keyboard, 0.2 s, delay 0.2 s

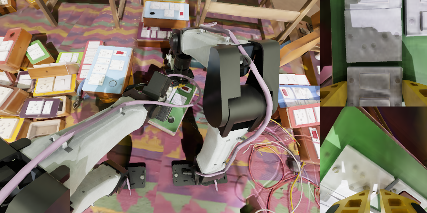R 88 502 328, 1 100 -2, 97 -1 24, 10. L 5 506 218, 18 91 37, 89 0 -45, 57. Camera 564, 2 91 41, 100 -2 0

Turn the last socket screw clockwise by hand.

R> a9 f4 w5 q16 z11 L> x41
